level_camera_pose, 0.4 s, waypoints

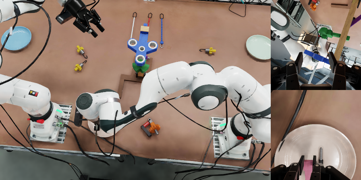R -180 1098 275, 3 100 2, 1 -2 100, 22. L -154 726 589, 67 48 -56, 42 38 83, 56. Camera 1153, 1 92 39, 100 -1 0
R455775319503600502501498600022 L461682397567548444542538583056

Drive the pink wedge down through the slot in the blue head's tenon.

R456772318503600501501499600000
